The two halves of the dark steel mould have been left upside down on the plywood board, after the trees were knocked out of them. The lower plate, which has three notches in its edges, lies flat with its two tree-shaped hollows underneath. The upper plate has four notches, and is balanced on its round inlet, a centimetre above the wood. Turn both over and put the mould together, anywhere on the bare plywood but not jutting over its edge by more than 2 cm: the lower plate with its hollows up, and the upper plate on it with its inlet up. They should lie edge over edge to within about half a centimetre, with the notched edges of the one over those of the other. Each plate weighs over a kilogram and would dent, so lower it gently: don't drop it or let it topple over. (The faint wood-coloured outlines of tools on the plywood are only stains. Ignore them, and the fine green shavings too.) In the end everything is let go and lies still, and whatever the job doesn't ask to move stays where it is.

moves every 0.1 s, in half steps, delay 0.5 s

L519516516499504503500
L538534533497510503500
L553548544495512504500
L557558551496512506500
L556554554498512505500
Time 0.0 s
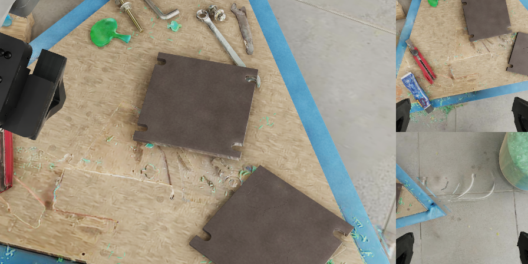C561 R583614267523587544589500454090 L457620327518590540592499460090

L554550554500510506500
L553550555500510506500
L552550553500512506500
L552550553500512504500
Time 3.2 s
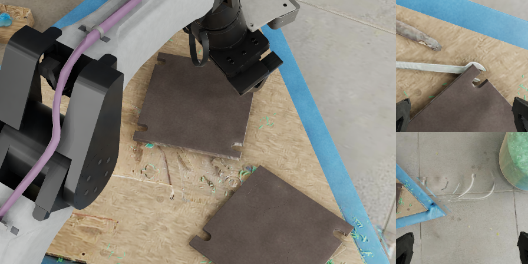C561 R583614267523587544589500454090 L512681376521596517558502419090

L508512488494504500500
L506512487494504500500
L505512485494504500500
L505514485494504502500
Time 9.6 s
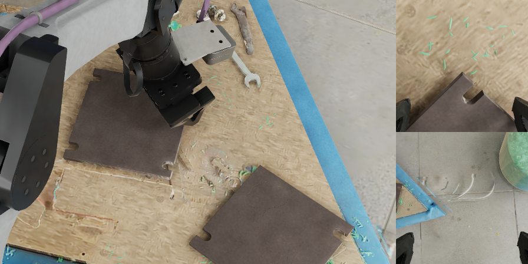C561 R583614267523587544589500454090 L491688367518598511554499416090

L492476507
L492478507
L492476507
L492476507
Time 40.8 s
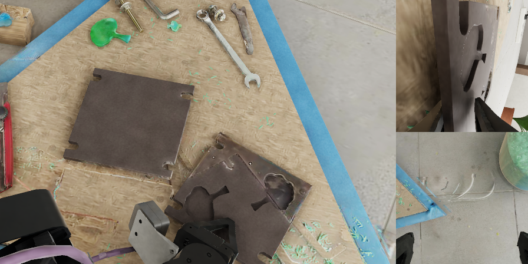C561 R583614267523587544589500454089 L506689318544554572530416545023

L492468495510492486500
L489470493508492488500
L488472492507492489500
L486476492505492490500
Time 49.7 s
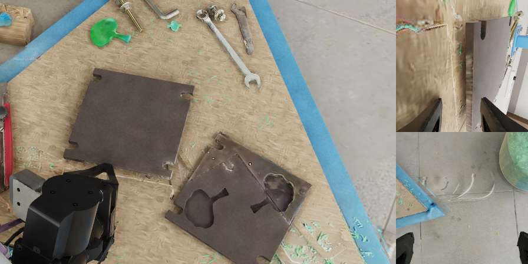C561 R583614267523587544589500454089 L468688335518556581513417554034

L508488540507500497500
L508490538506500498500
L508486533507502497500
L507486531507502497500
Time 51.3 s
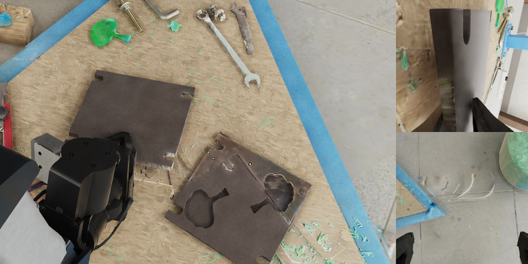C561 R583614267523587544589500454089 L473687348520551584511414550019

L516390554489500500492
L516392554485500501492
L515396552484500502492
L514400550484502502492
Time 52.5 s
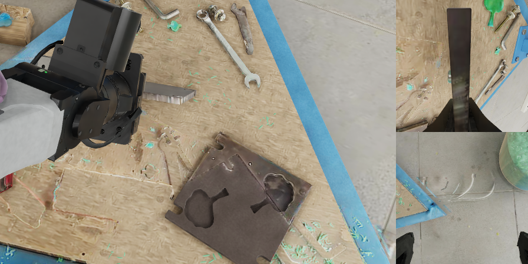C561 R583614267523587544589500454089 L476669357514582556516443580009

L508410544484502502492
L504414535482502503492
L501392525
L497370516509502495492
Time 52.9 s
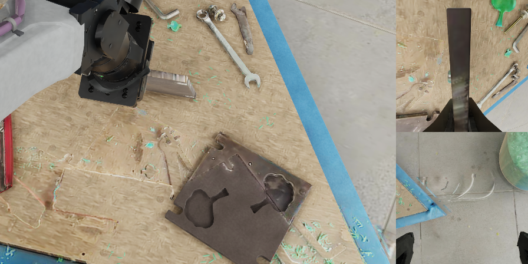C561 R583614267523587544589500454089 L477665361509593536519462591009

L494352507519500493493
L494340507522500492492
L497360514526522495492
L499388520528546500492
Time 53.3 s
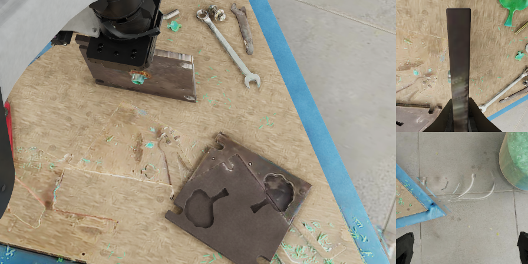C561 R583614267523587544589500454089 L479664365504599516521483596008

L499418520529580508493
L498432518529606515492
L499432522530624517492
L501430525532632518492
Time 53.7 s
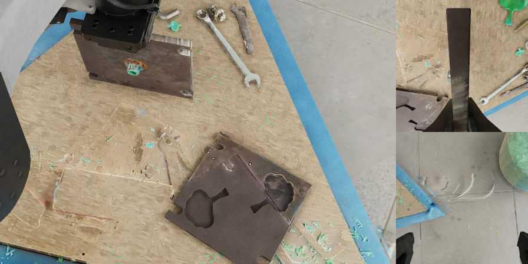C561 R583614267523587544589500454089 L478654364503599511523488597008

L503430526532636518492
L502430527535638519492
L502430529535640519492
L502428529535640519492
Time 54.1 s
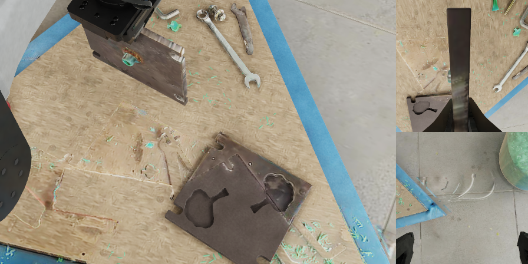C561 R583614267523587544589500454089 L478650363502599511558490581009

L502428529535640519492
L502428529535640519492
L502428529535640519492
L502428529535640519492
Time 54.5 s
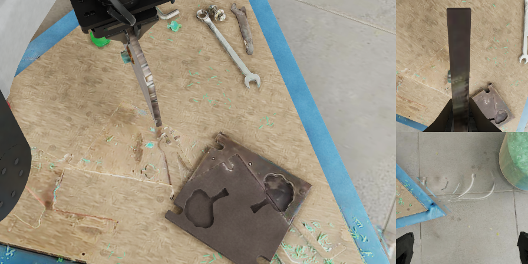C561 R583614267523587544589500454089 L478651363502599511596495528009

L503428531536642516492
L503428531536642516492
L529428515534616511492
L558430500532590505492
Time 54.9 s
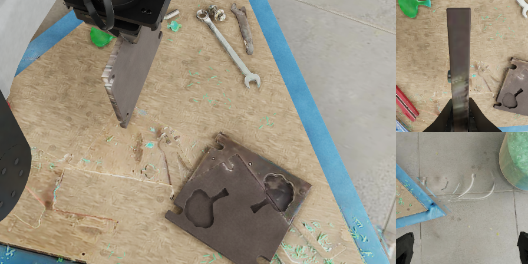C561 R583614267523587544589500454089 L478651364502599511592502461009

L563430496531560497492
L581426487530552493492
L589420482530548489492
L578414490530540484492
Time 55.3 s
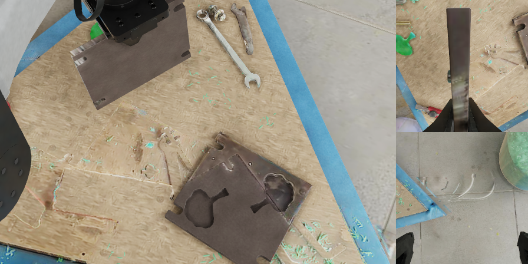C561 R583614267523587544589500454089 L478651364503599512546509412009

L577412488530538484492
L579412483530540484492
L569412489530534484492
L575412485530536483492
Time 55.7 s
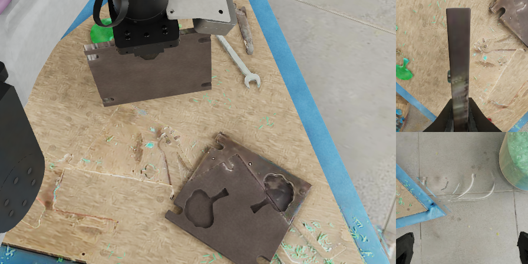C561 R583614267523587544589500454089 L486653359501599510514510401009

L581410483530540483492
L572410488530534483492
L578410486529536481492
L578410490529534481492
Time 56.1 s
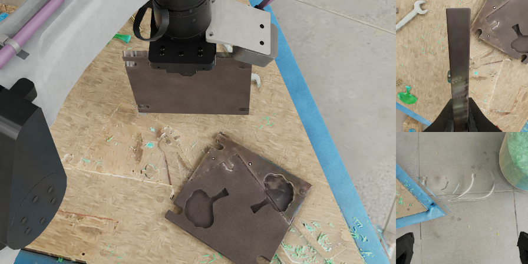C561 R583614267523587544589500454089 L497653353503599510493510401009

L574408494528532479492
L559412504526522479492
L551416506525520480492
L545420507523518481492
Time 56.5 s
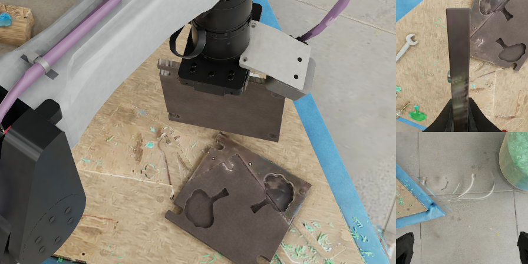C561 R583614267523587544589500454089 L506653347504599509473510404009

L546420504523516481492
L543418507522514479492
L543416505524514478492
L543416507523512476492
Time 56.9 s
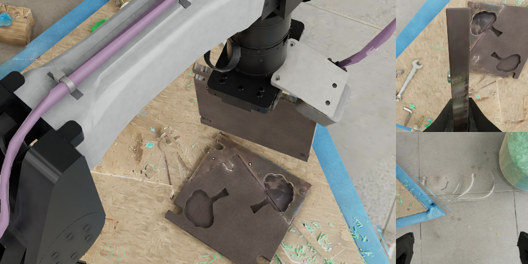C561 R583614267523587544589500454089 L515651342506599510459512410009

L540416509523512476492
L540414511523510476492
L538416511523510476492
L535416513523506476492
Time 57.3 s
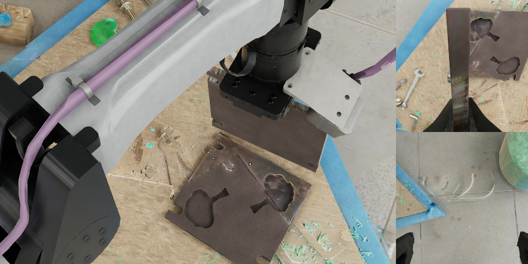C561 R583614267523587544589500454089 L518652340506599510452511413009

L531416514521504477492
L528418517521502477492
L526418518521502477492
L523418517521502475492
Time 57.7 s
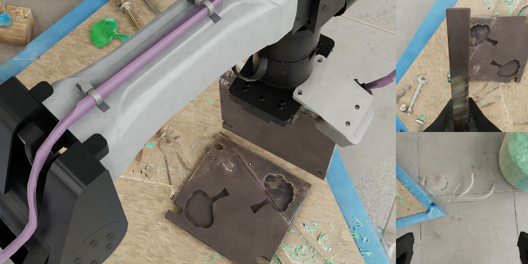C561 R583614267523587544589500454089 L520652339506599510447511416009

L523418517521502475492
L523418517521500475492
L521418518523500476492
L525426521524500474492
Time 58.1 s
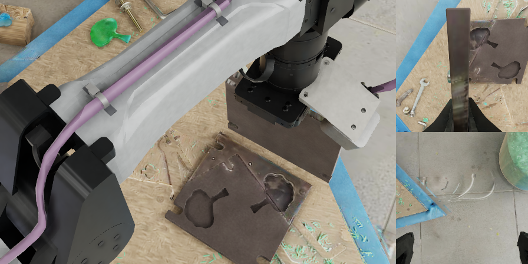C561 R583614267523587544589500454089 L522652338506599509446511417009

L530436523524500474492
L532442524526500471492
L535436525527500469492
L538430527530500467492
L540420528532500465492
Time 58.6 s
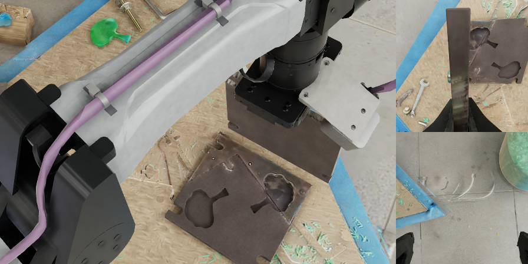C561 R583614267523587544589500454089 L522652338506599509445511417009

L538404528537500463492
L535404530539498462493
L535406530541498461492
L534408534545496460493
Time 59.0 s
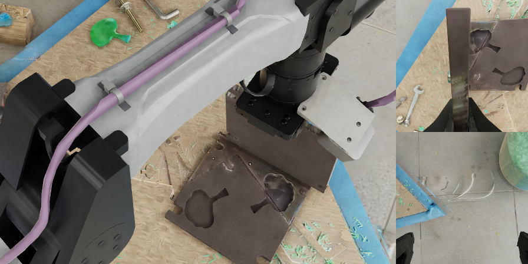C561 R583614267523587544589500454089 L522660338504600508445509417009

L532412533549494458492
L532414533552492457492
L528420530555492454492
L527424526557490451492
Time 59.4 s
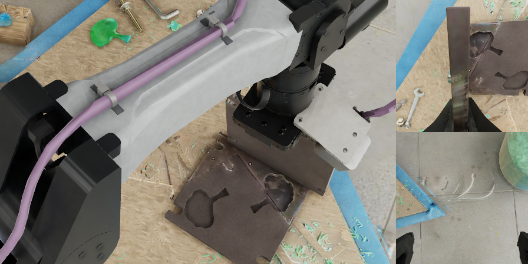C561 R583614267523587544589500454089 L522662337507599512445514418009

L525428523558490450492
L525432521558490450492
L521436518560490448492
L521440516560490448492
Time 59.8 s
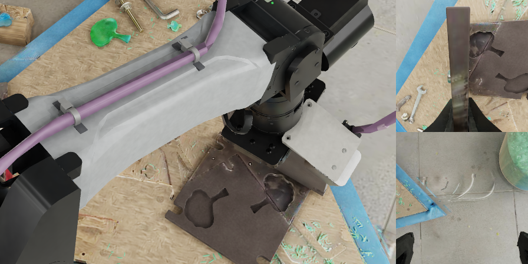C561 R583614267523587544589500454089 L520662335513597521446525420009

L518444513558490449492
L517448511556490449492
L517450511554490450492
L514452510554492450492
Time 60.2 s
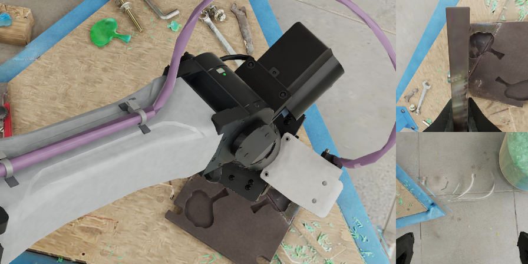C561 R583614267523587544589500454089 L517664330524590536450543425009

L514450510554492450492
L514448508555492447493
L512452508553492448493
L511454507553492448492
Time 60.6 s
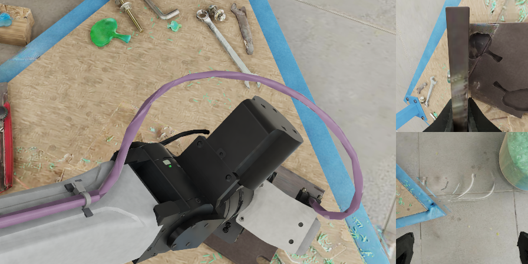C561 R583614267523587544589500454089 L514667326535578552457563435009

L512460508542492457514
L514466510531492463500
L515470512522492468505
L525454521525492463493
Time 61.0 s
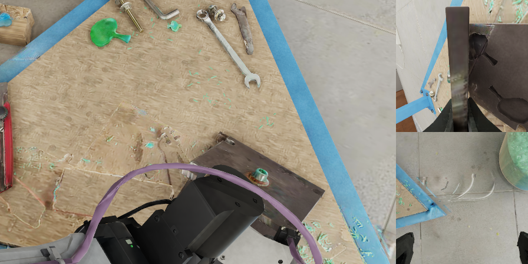C561 R583614267523587544589500454089 L511671322544562566466579449009

L534436528527490458500
L531444525524492461504
L527448522522492466506
L525450521519494470505
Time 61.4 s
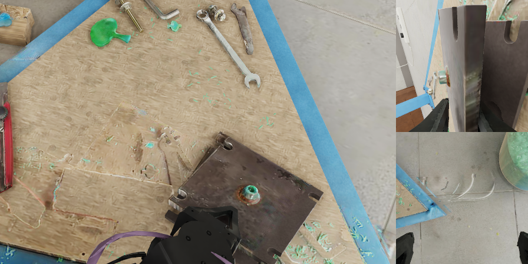C561 R583614267523587544589500454089 L507681317545556570467583455021

L530438523520494467500
L528444524517494470500
L524450519516496473500
L519456512512496476500
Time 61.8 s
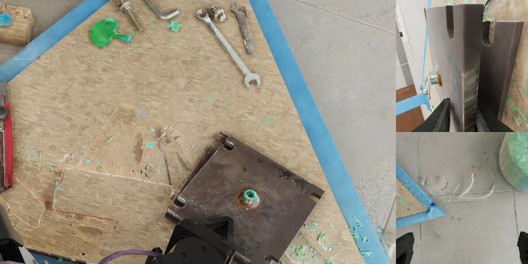C561 R583614267523587544589500454089 L506685317546553571469585456021

L513458506511496477500
L507462497509496479500
L503464490508496480500
L500468487506496483500
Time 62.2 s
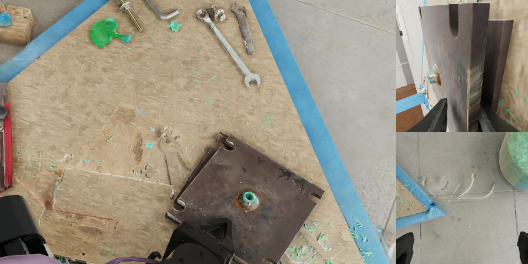C561 R583614267523587544589500454089 L506686317546552572471585457025

L497470486504496483500
L494474485503498486500
L493478486503498486500
L493482486502498489500
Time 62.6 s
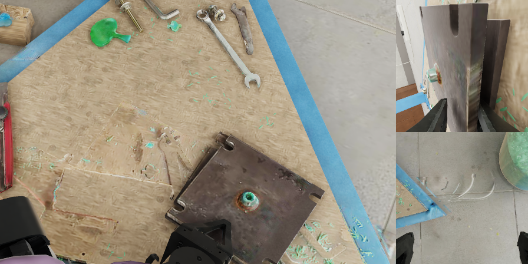C561 R583614267523587544589500454089 L506686316546551573471586458025

L501470491504496483500
L498472490504494483500
L493478486503494486500
L488480485502494489500
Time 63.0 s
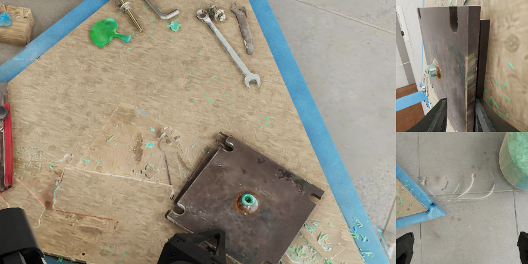C561 R583614267523587544589500454089 L503687313546552572470585458025

L489470487503494490500
L488464490501494491500
L492444495500494494500
L491432499497494499500
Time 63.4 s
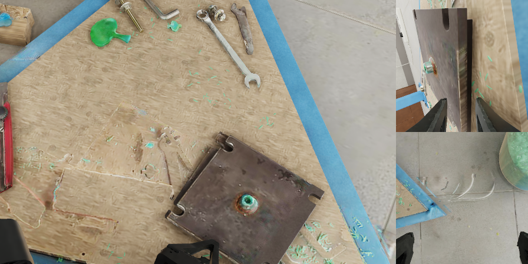C561 R583614267523587544589500454089 L502687310547552572469585458025

L494450500498494501500
L496478501496494501500
L490512497494496507500
L491512499495496504500
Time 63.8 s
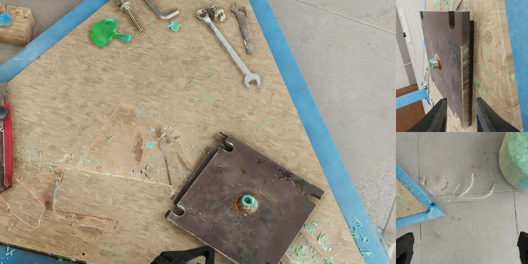C561 R583614267523587544589500454089 L501683307548550572471586459025

hold
L503492503500496494500
L506490504501496491500
L506488504501496491500
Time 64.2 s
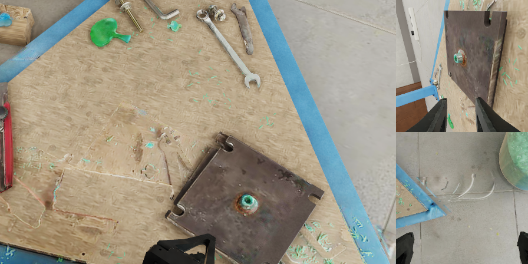C561 R583614267523587544589500454089 L500675307548550573472587459025

L506488504501496491500
L506488504501496491500
L506488504501496491500
L506488504501496491500
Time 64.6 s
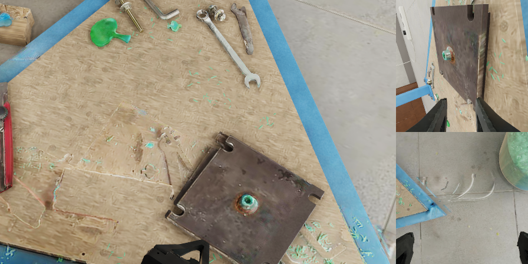C561 R583614267523587544589500454089 L499677307545553572468585458025

L506488504501496491500
L508488504501496491500
L508488504502498493500
L508488504502500493500
L508488504502500495500
L508488504502500495500
L508488504502500495500
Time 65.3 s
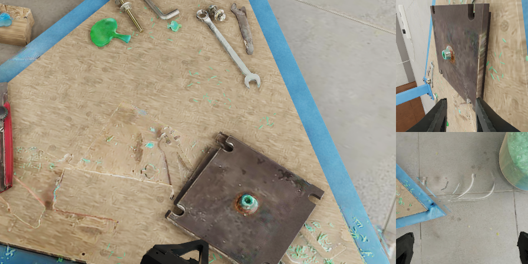C561 R583614267523587544589500454089 L499677307545553572470585457025

L508488504502500495500
L508490504502500495500
L508490504502500495500
L507490502
L505492502
L504494500
L505494502
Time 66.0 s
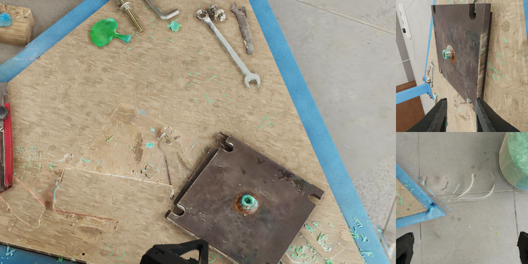C561 R583614267523587544589500454089 L499677307545553572470585457025

L513492501499504513514
L522490501495508527514
L529494498494512541518
L521508494492516552511
L510528488486518561516
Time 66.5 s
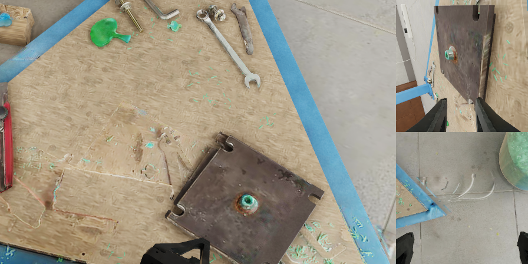C561 R583614267523587544589500454089 L499677307546552572471586457025

L503542486485520568510
L503542484482524566516
L504542482479526565511
L504542482478528562516
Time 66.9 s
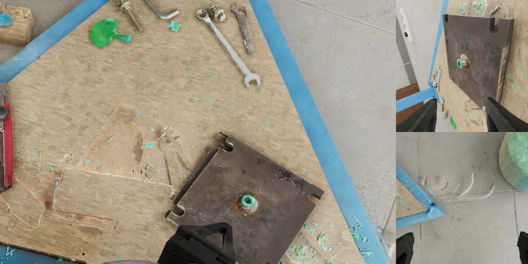C561 R583614267523587544589500454089 L505672308544555571465583457046

L503542480476530560511
L501542480474530561516
L499540481473532559511
L497542482470532558506
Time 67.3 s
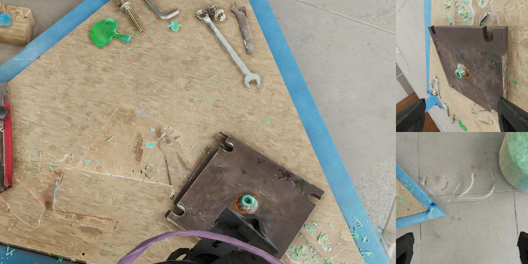C561 R583614267523587544589500454089 L510673309533568565443569457066

L492544479470532556500
L482538481474524546500
L477538483475524541500
L475534484474522540500
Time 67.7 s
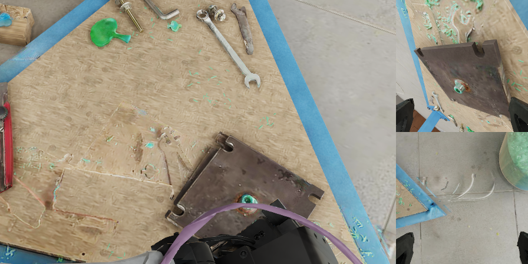C561 R583614267523587544589500454089 L516676309523580556423550460087

L481534488475522537500
L481536488475522537500
L475536486473522536500
L474536486473522536500
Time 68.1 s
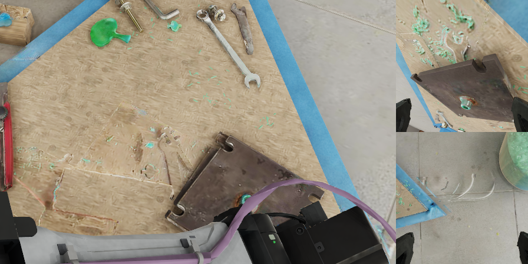C561 R583614267523587544589500454089 L520679308513588546411531467089

L472530487476520532500
L471524485480516527500
L470520483482510521500
L470518483485508516500
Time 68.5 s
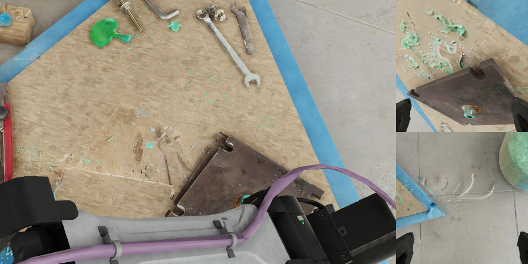C561 R583614267523587544589500454089 L521682308506592539405518473089

L471516485486506514500
L474516486488504513500
L474516486488504513500
L474516486488504513500
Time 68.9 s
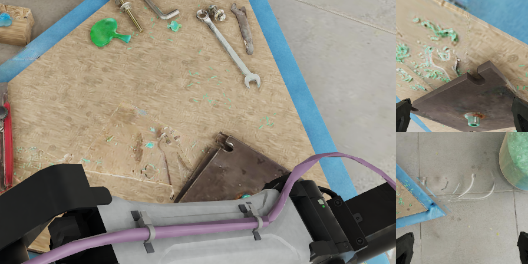C561 R583614267523587544589500454089 L522684309500594534403508479089

L474516486488504513500
L474516486488502513500
L474516486488502513500
L474516486490502512500
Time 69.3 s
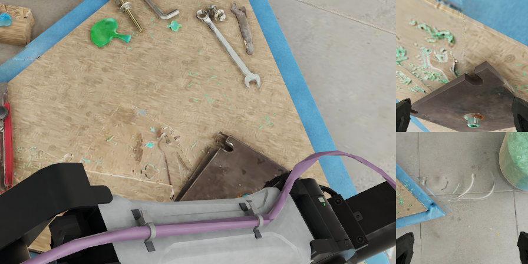C561 R583614267523587544589500454089 L521684309500594533402507480089

L474516486490502512500
L474516486488502513500
L474516486488502513500
L474516486488504513500
L474516486490502512500
L474516486490502512500
L474516486490502512500
L474516486488502513500
L474516486488502513500
L474516486488502513500
L474516486490502512500
L474516486490502512500
L477514489490502512500
L479514489491502510500
L479514491491502510500
L481512490493502509500
L482512492493502509500
L482526479493502509500
L484538468493502509500
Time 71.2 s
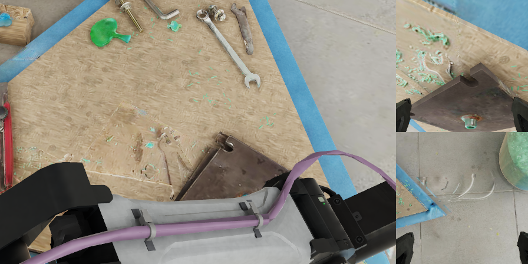C561 R583614267523587544589500454089 L520685308498595532402505480089

L483546470493504509500
L480548475493502509500
L484542485492502507500
L487536488494500507500
L481530494495500508500
L471524498493500511500
